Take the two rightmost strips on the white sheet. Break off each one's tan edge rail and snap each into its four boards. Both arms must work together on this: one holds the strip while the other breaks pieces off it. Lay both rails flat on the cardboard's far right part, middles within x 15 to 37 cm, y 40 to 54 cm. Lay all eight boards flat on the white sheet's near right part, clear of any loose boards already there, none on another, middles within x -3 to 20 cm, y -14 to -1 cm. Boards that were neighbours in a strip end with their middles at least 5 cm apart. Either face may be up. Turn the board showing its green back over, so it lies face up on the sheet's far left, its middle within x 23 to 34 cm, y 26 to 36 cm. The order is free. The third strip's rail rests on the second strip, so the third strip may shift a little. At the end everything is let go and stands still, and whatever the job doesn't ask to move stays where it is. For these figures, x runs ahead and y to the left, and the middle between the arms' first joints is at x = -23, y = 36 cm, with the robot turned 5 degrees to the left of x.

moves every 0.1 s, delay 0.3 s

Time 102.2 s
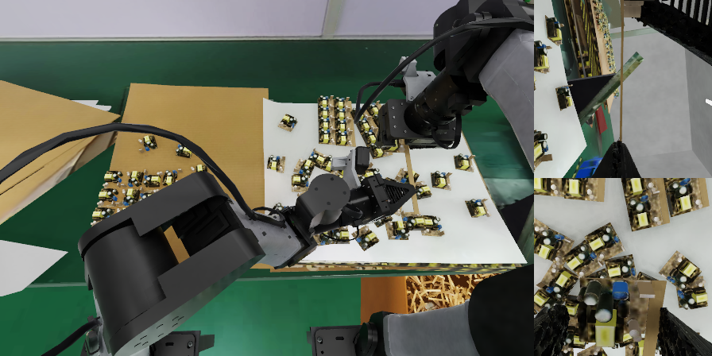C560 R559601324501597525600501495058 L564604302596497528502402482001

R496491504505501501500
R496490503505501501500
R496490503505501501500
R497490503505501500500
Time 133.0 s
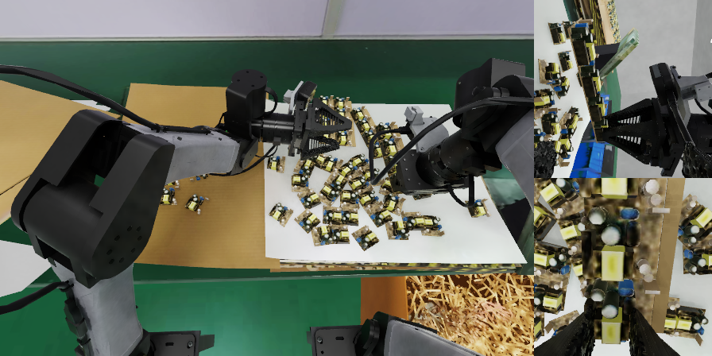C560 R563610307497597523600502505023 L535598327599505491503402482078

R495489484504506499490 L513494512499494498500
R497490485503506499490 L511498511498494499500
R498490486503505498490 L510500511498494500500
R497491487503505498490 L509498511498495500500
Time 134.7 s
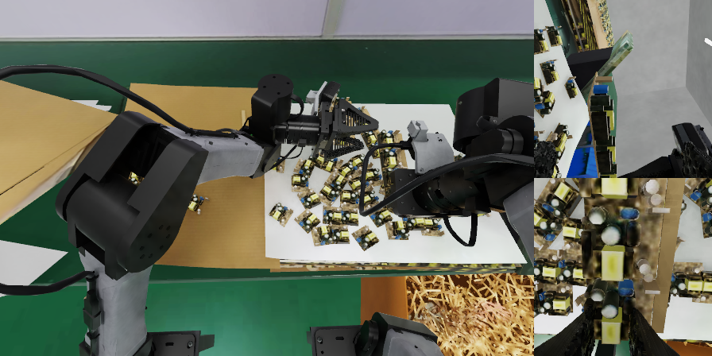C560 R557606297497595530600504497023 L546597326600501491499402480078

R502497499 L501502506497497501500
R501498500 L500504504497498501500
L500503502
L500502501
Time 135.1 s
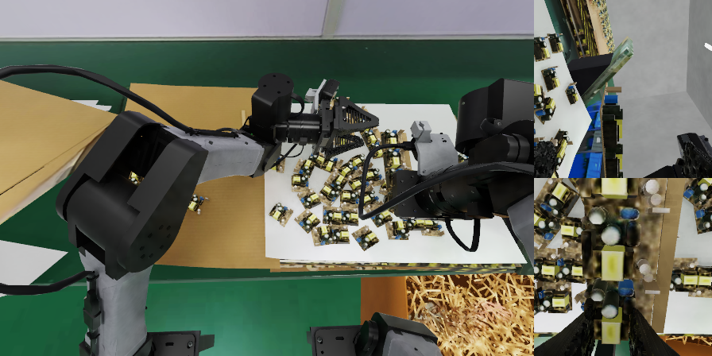C560 R557605296500595531600502495023 L547596328600501494500402480078

hold
hold
hold
hold
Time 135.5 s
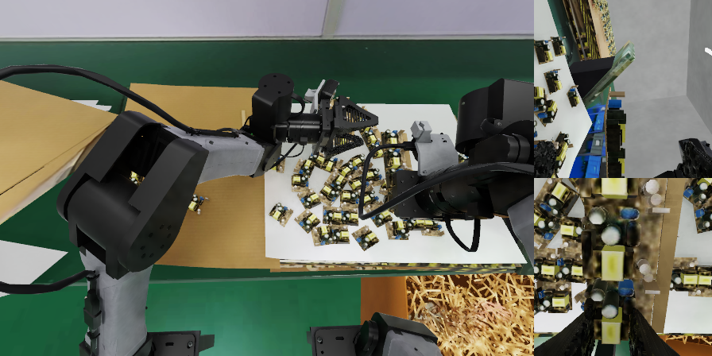C560 R557605296500595531600502495023 L547597329600501495500402481078

hold
hold
hold
hold
hold
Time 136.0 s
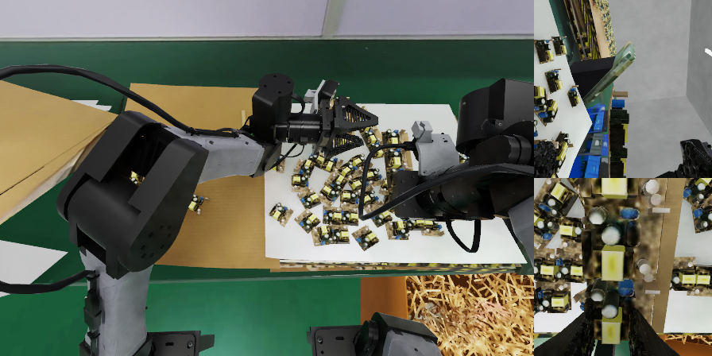C560 R557604295500595532600501495023 L547597329600501495501402482078

L509501497
L517502494
L522502493
L520502493
L516501496
L512501499
L510501499
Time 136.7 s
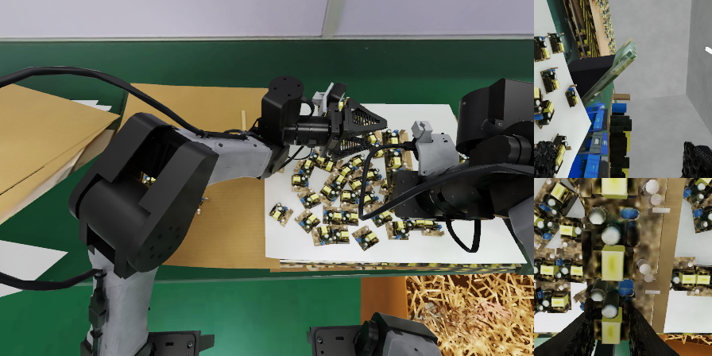C560 R557604295500595532600501495023 L552598327600501494500402482078

L510501498
L510501498
L510500498
L510500498
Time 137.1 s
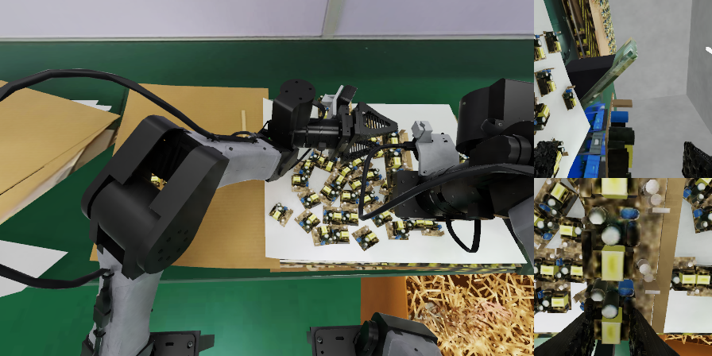C560 R557604295500595532600501495023 L555598326600502494501402482078

L507500499
L504500500
hold
hold
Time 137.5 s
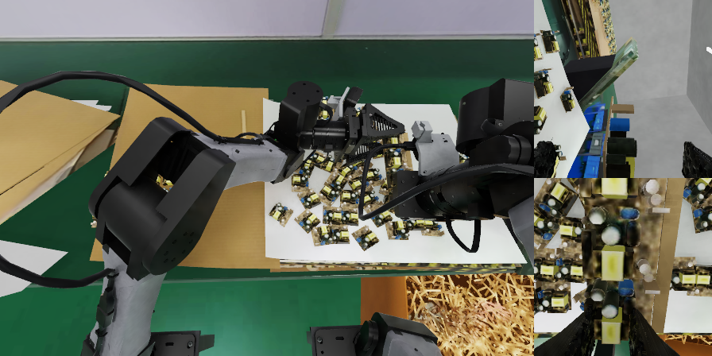C560 R557604295500595532600501495023 L558598325600502494501402483078

hold
hold
hold
hold
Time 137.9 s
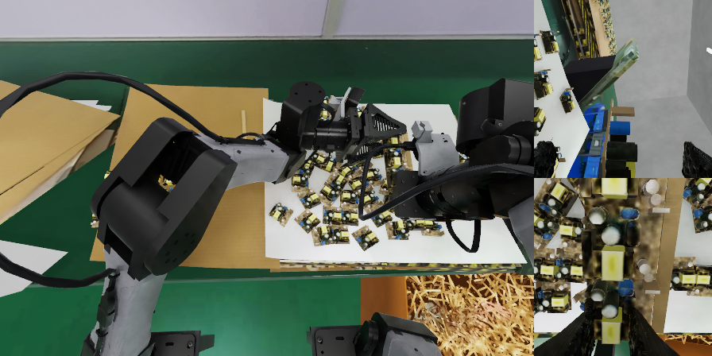C560 R557604295500595532600501495023 L559598325600502495501402483078

hold
L500500499500501500460
L500500499500501500460
L500500500500500500460
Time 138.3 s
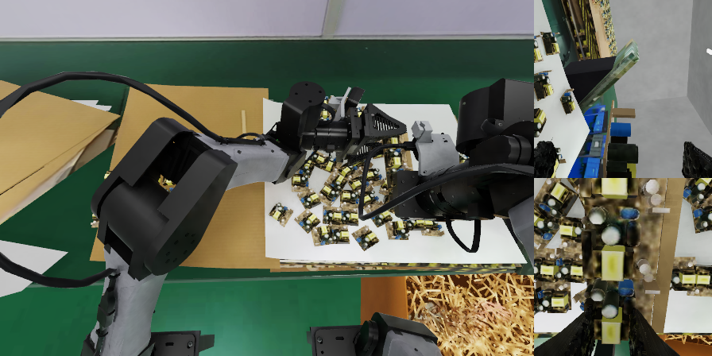C560 R557604295500595532600501495023 L559598325600502495501402483078

L500500499500500500461
L500500499500501500472
L500500499500501500485
L500500499500501500485
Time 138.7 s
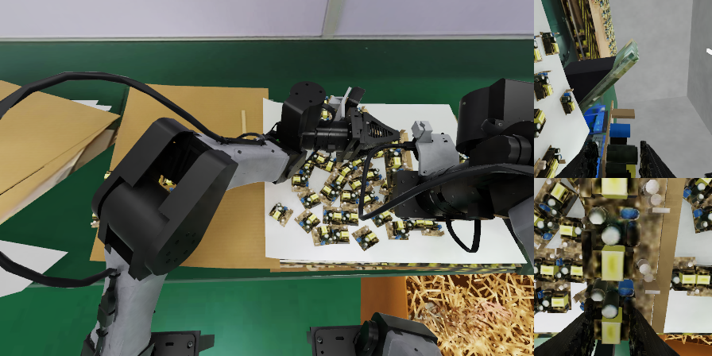C560 R557604295500595532600501495023 L559598325600502495501402483022

L500500499500501500485
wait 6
R500501499505500500490
R500502497511500500490
R500504494517500499490
R499507493521499499490 L499502500
R500503493522499500490 L498502504
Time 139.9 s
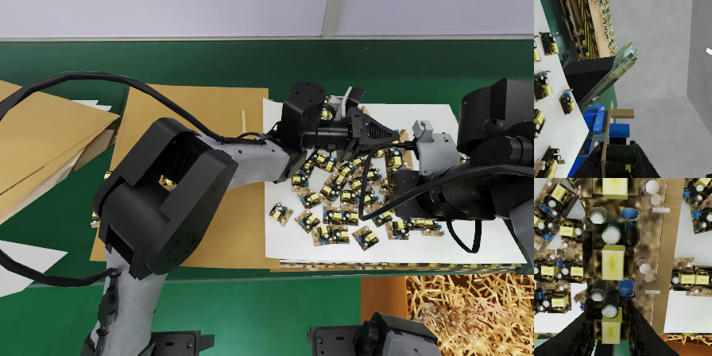C560 R557604295501594534600501495023 L559598325600501495501402483016

R499499494523498500490 L498502504
R503485495514497501490 L498501504
R506476494505496501490 L498500504
R507474495498495502490 L497499504
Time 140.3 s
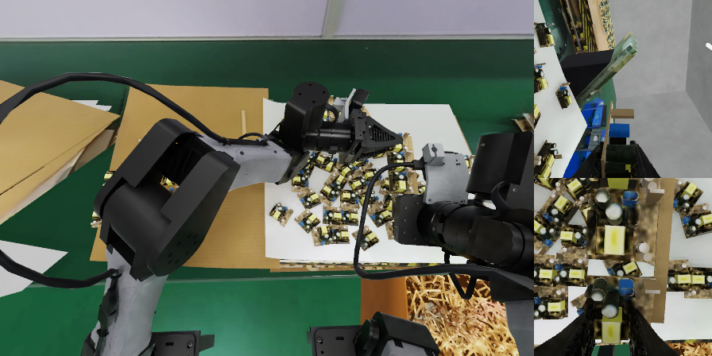C560 R558604291505584553600500492023 L560598323600502492500401483016

R515488501491494503490 L497499504
R522506506486493504490 L498499504
R529517511482494505490 L498499504
R530521513483493505490 L497499504
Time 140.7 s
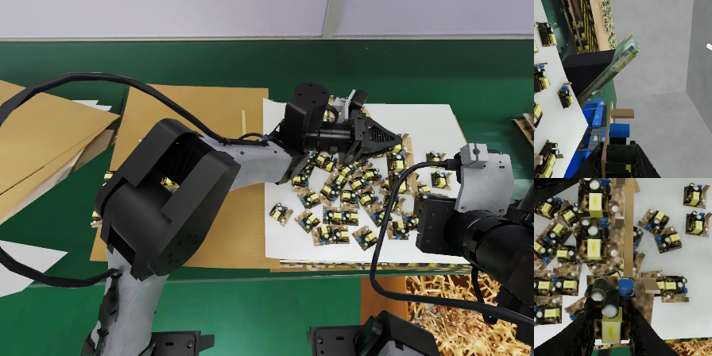C560 R561594289508577563599498489023 L560599323600502492501401484016

R531520513485493503490 L497499504
R531520512485494503490 L497498504
R530523511485495502490 L498499504
R532528509484496502490 L498499504
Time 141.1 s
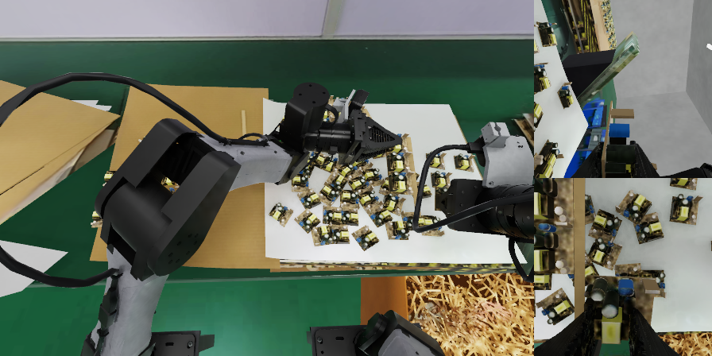C560 R573597293505588547599500490023 L560599323600502492501401484016

R532533506483497501490 L497499504
R533535506484498501490 L497498504
R532534507485498500490 L497498504
R530531506487499500490 L497498504
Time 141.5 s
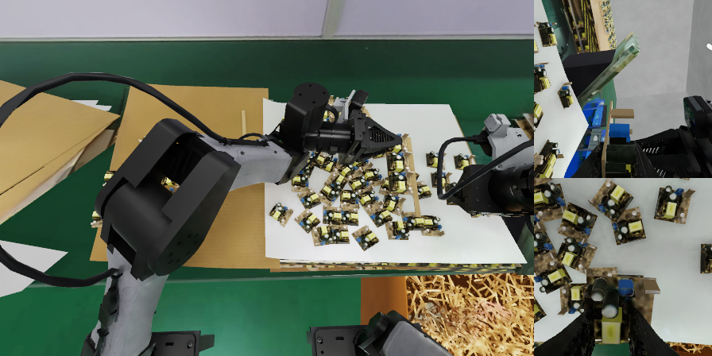C560 R583604298500594533600502493023 L560599323600502492501401484016

R526526505489499500490 L497498504
R520523503493499500490 L497498504
R515522502495499500490 L497498503
R511522501496499500490 L498498503
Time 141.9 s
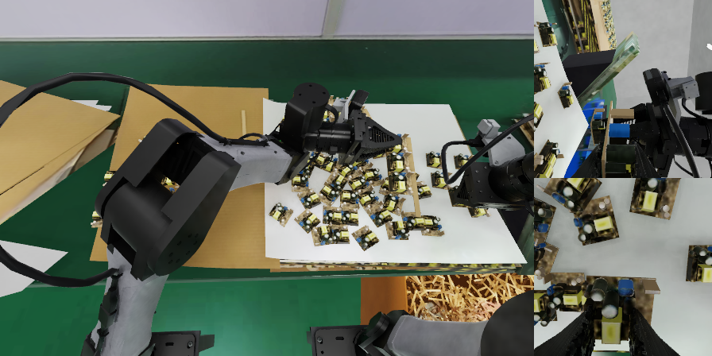C560 R591613301499598520600502494023 L560599323600502492501401484016

R510522501496499501490 L498498502
R508521500496499502490 L498498502
R506521499496499502490 L498498502
R506520498496499502490 L498499502
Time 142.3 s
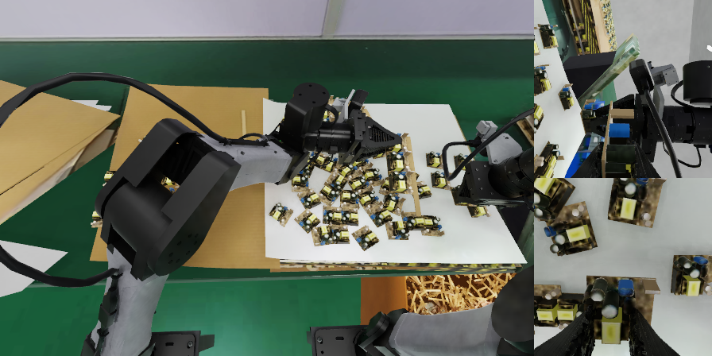C560 R596616303501599517600500494023 L560599324600502493501401484016

R506520498496499502490 L498498501
R505521497496499502490 L498498501
R503519496496499502490 L498498501
R502517495496500502490 L498498501
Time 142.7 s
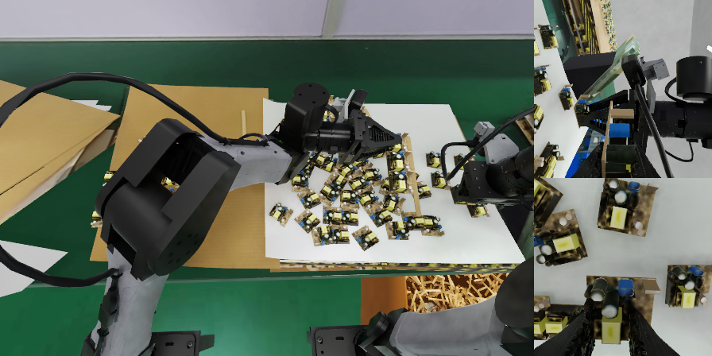C560 R597618305501599517600500494023 L560599324600502493501401484016

R501516493495500503490 L498498501
R500516492495499504490 L498499501
R499516492495499504490 L498498501
R499516493495499504490 L498499500
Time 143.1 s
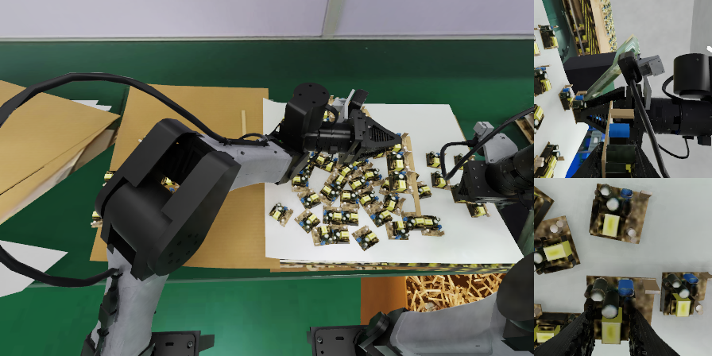C560 R598620306502598518600499494023 L560599324600502493501401484016

R499515492495500503490
R499515492495500503490
R499515492495500503490
R499515493496500504490
R499515493496500504490
R499513493496500503490 L499498499
R499511493497499503490 L499497499
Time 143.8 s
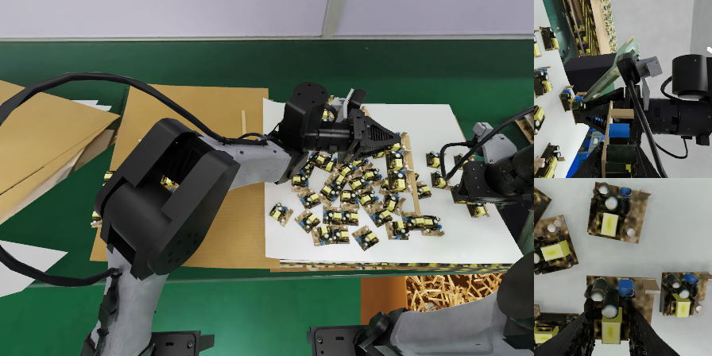C560 R599620306502599517600499494023 L560599324600502494501401484016

R499511493497499503490 L500496500
R498511493497499503490 L500496500
R498511494497500503490 L500496500
R498511494497500503490 L500496500
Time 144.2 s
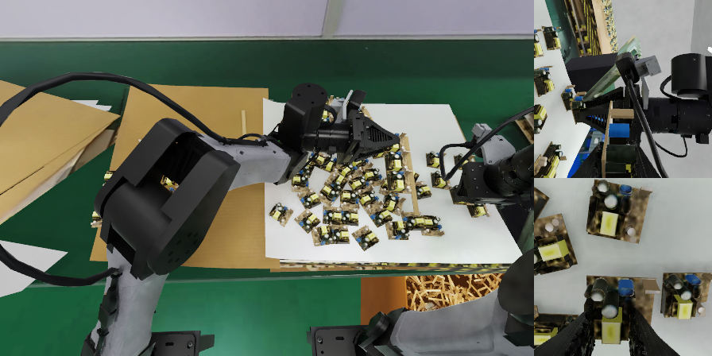C560 R599621306501599516600500494023 L560599324600503494502401484016

R498511494497500503490 L500496500
R498511494497500503490 L500496499
R498511494497500503490 L500496499
R498510494497500503490 L500496500
R498508495497499502490 L500496500
R498504497 L500496500
R498502498 L500496499
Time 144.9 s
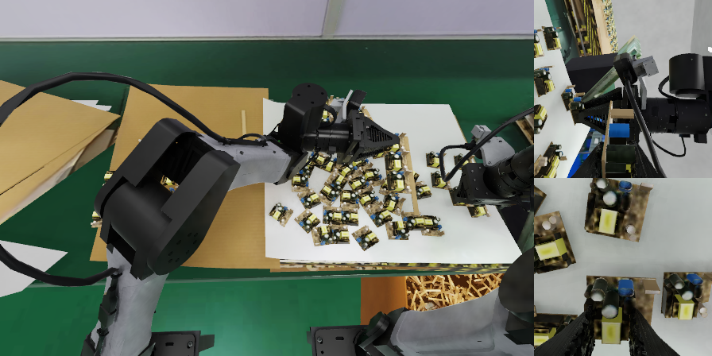C560 R599622305501599515600500494023 L560599324600503494502401484016

R498502498 L500497499
R499506498 L500496499
R500510499 L500496499
R500513500 L500497499
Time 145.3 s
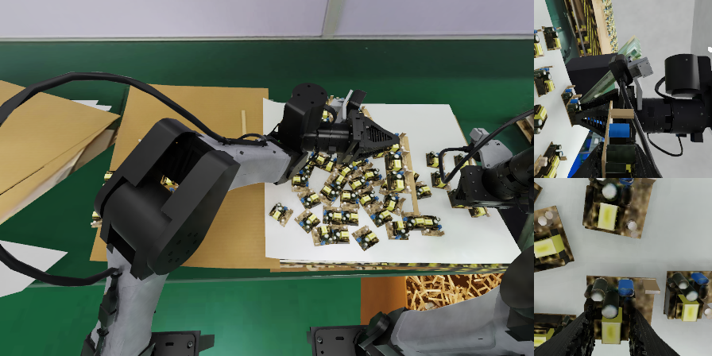C560 R599623305500599514600501494023 L560599324600503494502401484016

R500514500 L500497499
R500512500 L500497499
R500509500 L500497499
R500508500 L500497500
R500509500 L500497499
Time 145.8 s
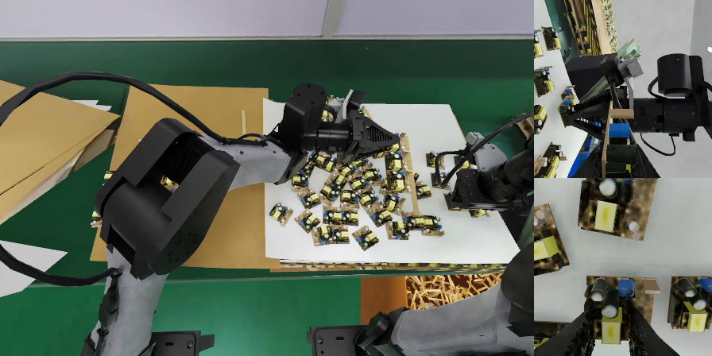C560 R599626305499599513600502494023 L560599324600502494501401484016

R500510499 L500497499
R499508499 L500498500
R499505499 L500498499
R500503500 L500498499
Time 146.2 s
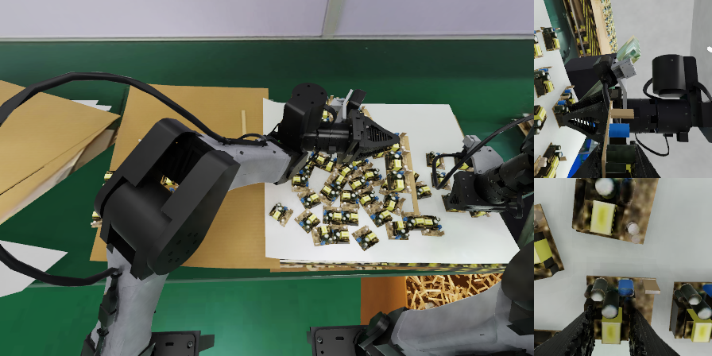C560 R599628305499599513600501494023 L560599324600502494501401483016

R500502499 L500498499
R499502499 L500498500
R499502499 L500498500
R499502499 L500498499
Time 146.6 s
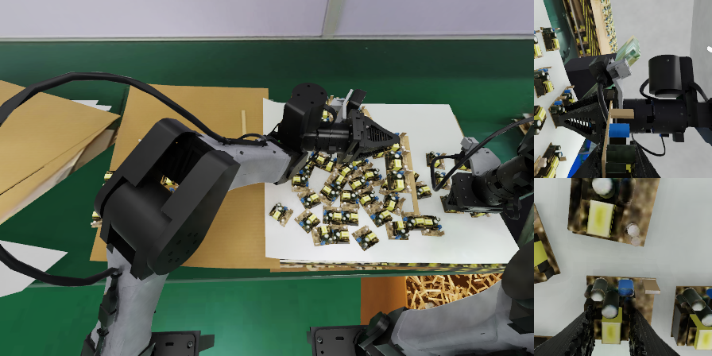C560 R599630305499599513600501494023 L560599324600502494501401483016

R499502499 L500498499
R499502499 L500498499
R499502499 L500498499
R499502499 L500498500
hold
hold
hold
L500498499
hold
hold
L500498500
L500498499
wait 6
R500478500500500500538
R500457500500500500538 L500498500
R492438497502500500528 L500498500
R481429491504500500500 L500498500
R463431480504500501500 L500498500
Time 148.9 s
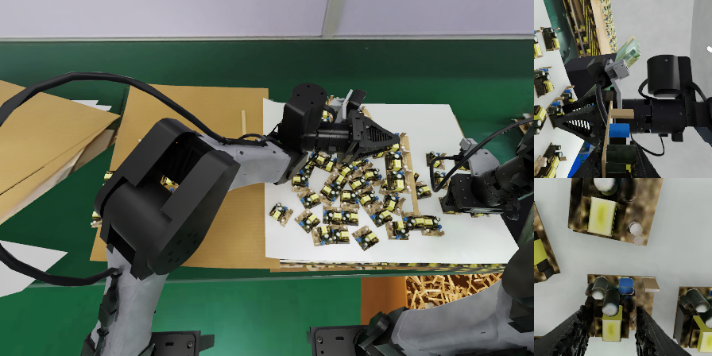C560 R599629305499599513600502495044 L560599324600502494501401483016

R453431475505501501500 L500498500
R446434478507501502500 L500498500
R443438480507502503500 L500498500
R443454485507503503500 L500498500
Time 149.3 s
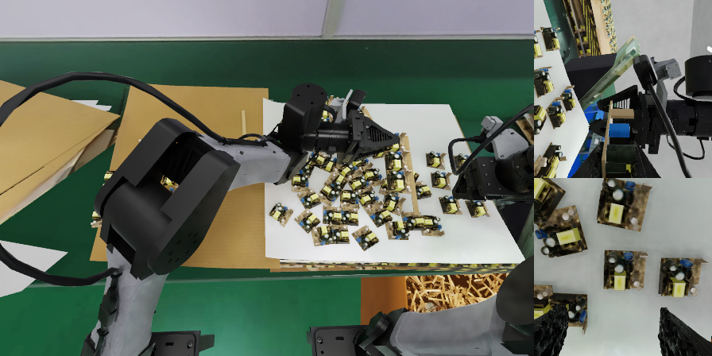C560 R596612303501599516600499496059 L560599324600502494501401483016

R443467490506503504500 L500498500
R445478493506504504500 L500498500
R448489496505505505500 L500498500
R450496497504506504500
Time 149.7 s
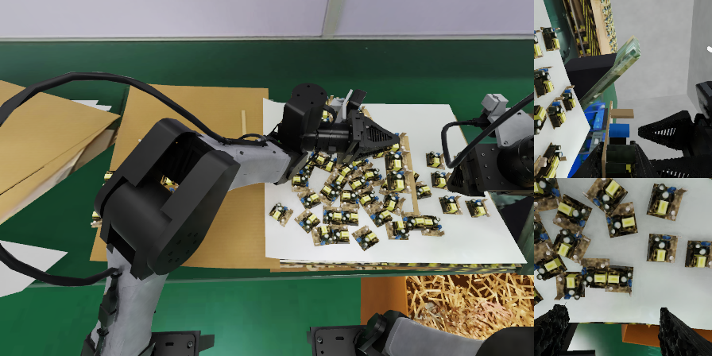C560 R583597300503598522600497498059 L560599324600502494501401483016

R456499498504507503500
R472497498504508501500
R488501503505508500500
R497505509506508499500
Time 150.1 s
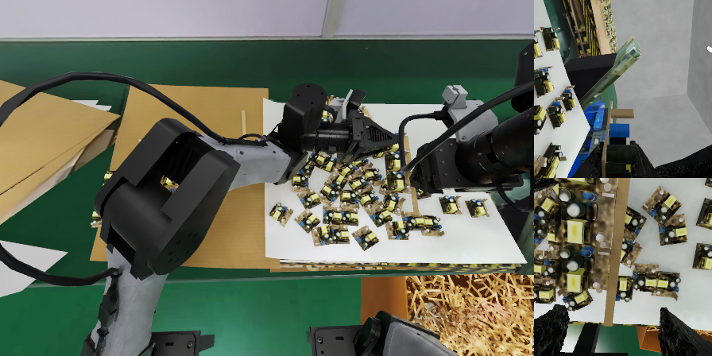C560 R566594300500596526600500501059 L560599324600502494501401483016

R499508512506506499500
R499505513506504499500
R500502513506503499500
R501501512506503499500
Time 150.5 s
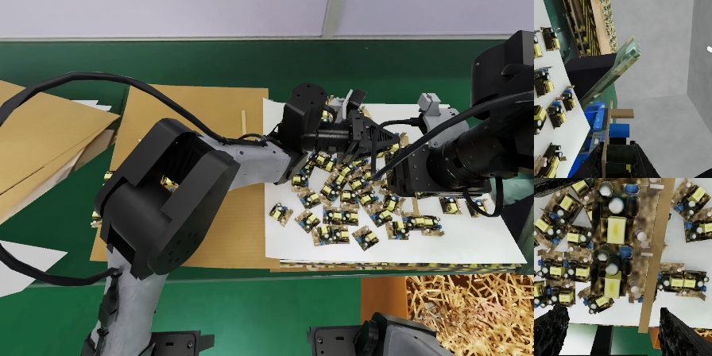C560 R558598300499597525600502498059 L560599324600502494501401483016

R501502510505502499500
R501503510504502499500
R501503510504502499500
R501503510503502500500
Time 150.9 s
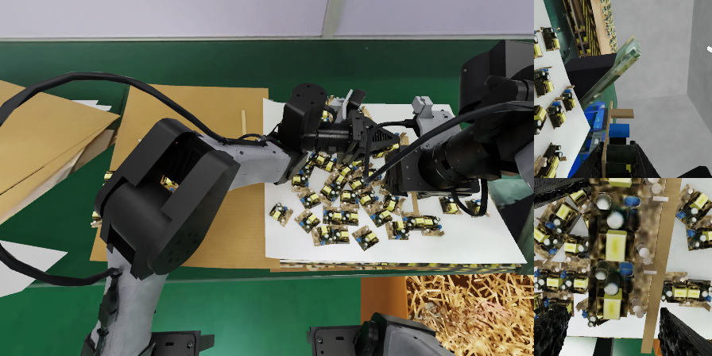C560 R558600302499596527600502497059 L560599324600502494501401483016

R500501509503502500500
R500499507503502500500
R499497505503502500500
R499497504503502500500
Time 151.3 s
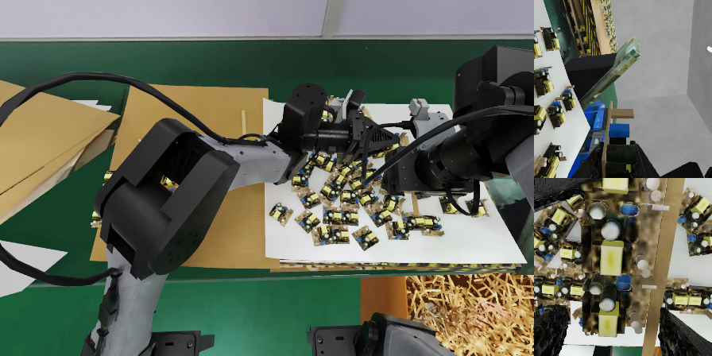C560 R559603304500596527600502496059 L560599324600502494501401483016

R499496504503502500500
R499497504503502500500
R499496504503502500500
R499496503503502500500
R499496503503502500500
R499496503503502500500
R499496503503502500500
R499496503503502500500
R499496503503502500500
R499496503503502500500
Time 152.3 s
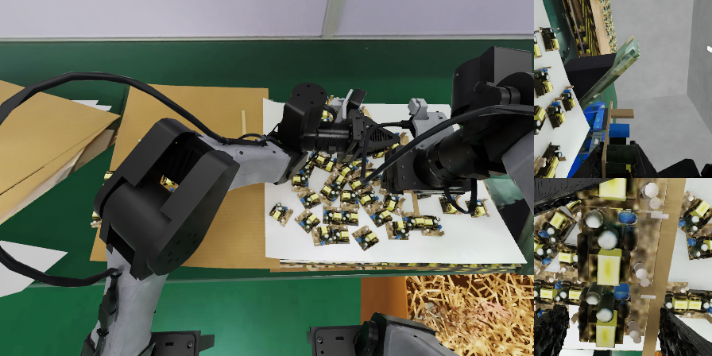C560 R559603304500596528600501496059 L560599324600502494501401483016

R499496502
R499497501
R500497500
R500497500
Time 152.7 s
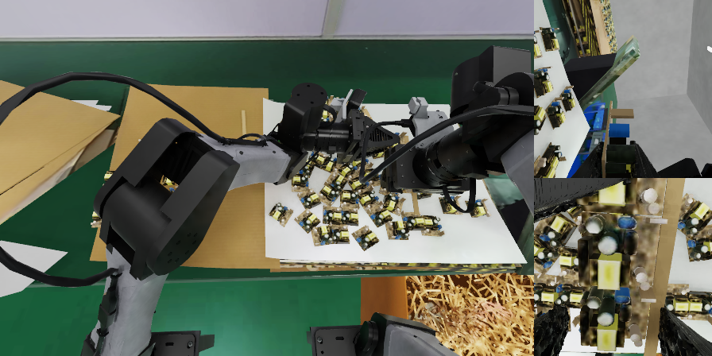C560 R559603305500596529600502495059 L560599324600502494501401483016

R500496500
R500496500
R500496500
R500496500
R500496500
R500496500
R500496500
R500497500
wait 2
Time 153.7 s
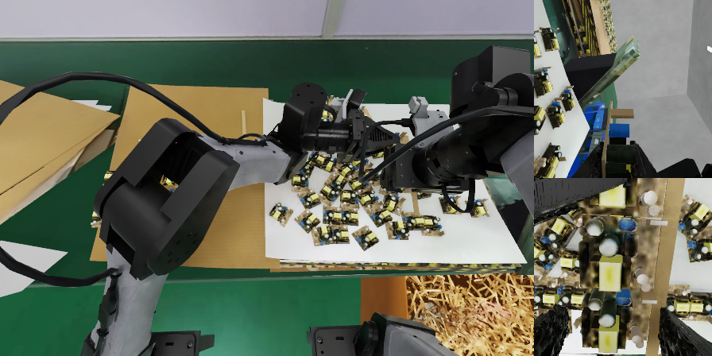C560 R558603305500596529600502494059 L560599324600502494501401483016

hold
R500499500500500499460
R500499500500500500460
R500499500500500500461
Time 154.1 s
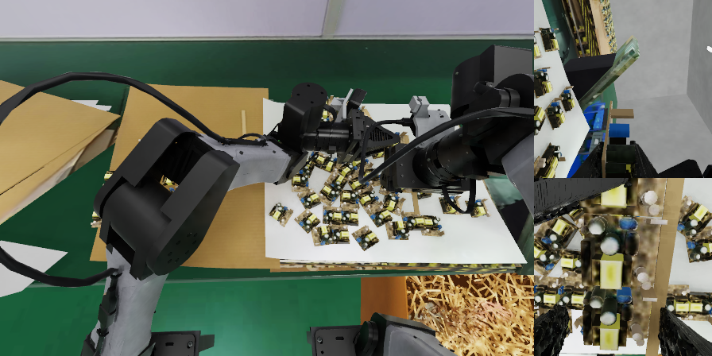C560 R558603305500595530600502494059 L560599324600502494501401483016

R501499500500500500477
R501499500500500500478
R501499500500500500478
hold
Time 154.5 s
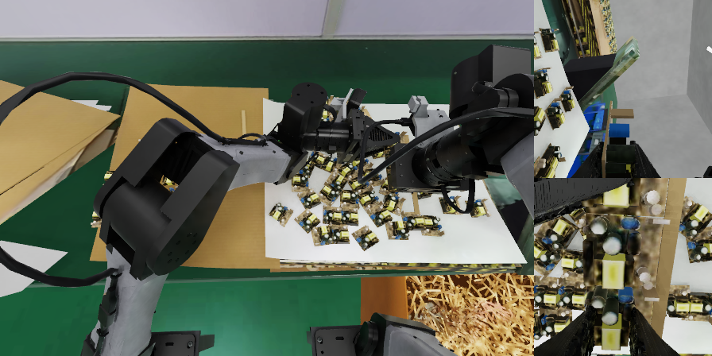C560 R558603305500595530600502494023 L560599324600502494501401483016

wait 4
R501500498505500499490
R500500496511499499490
R500502494518499499490
R500503492522499499490
R500498489522499499490 L500502502
R499493488521499499490 L499502504
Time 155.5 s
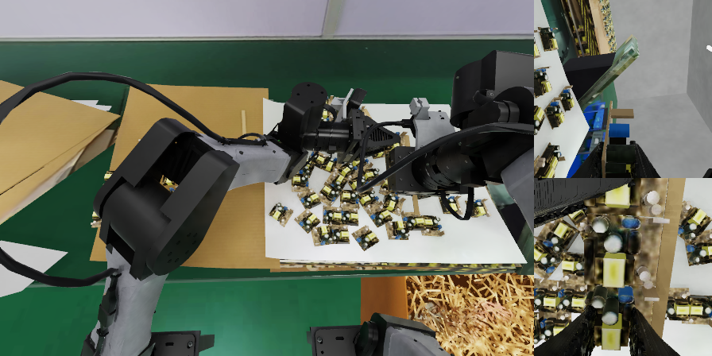C560 R558603305501593537600501495023 L560598324600502493501402482016

R505474490514498500490 L499502502
R512462486506498500490 L500502501
R524471488497499501490
R529486488492498502490
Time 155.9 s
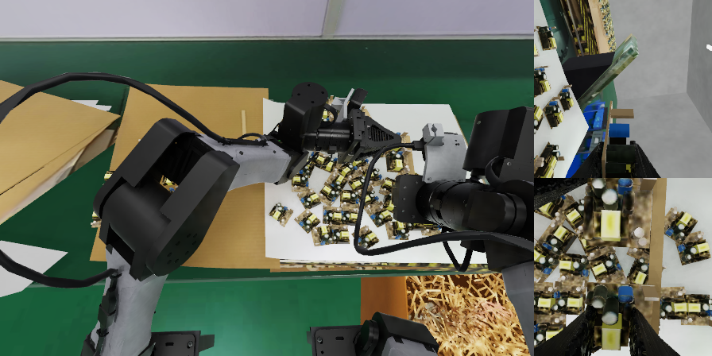C560 R558603299504584554600500493023 L560598324600502493500402482016

R531505489487497503490
R516511493489494504490 L500502499
R516509495491493503490
R521506494492495502490
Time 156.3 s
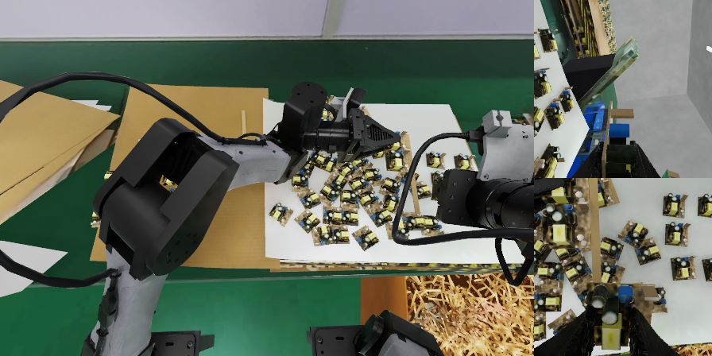C560 R568590295512580559599497485023 L560598324600502494501402482016

R532505494491498502490
R522505498493497502490
R520511497493496502490
R523515495492498502490
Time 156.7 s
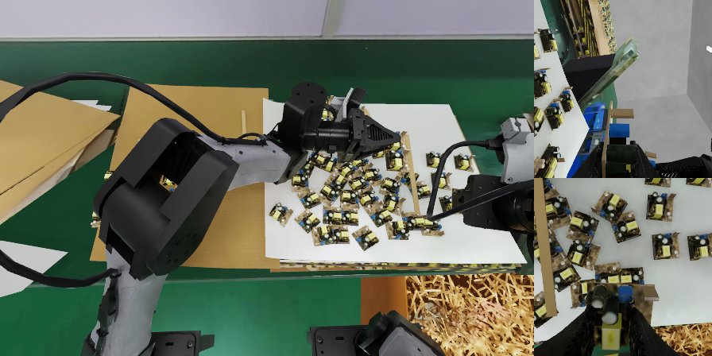C560 R578595292511588546599497484023 L560598324600502494501402482016

R533519493489500502490
R525514496492499501490
R525516496492499500490
R528518496492500498490
